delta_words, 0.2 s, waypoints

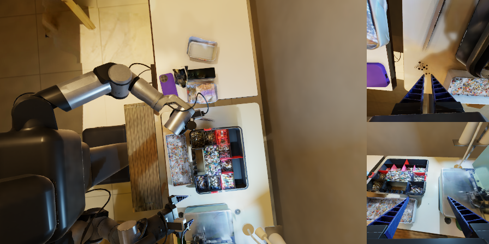R 26 877 -341, 78 59 18, 21 1 -98, 103. L -24 1021 49, 1 100 0, 29 -1 -96, 19. Camera 1039, 0 100 5, 100 0 0

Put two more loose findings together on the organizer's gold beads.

L left 1 down 5 tipaway 0 open 1
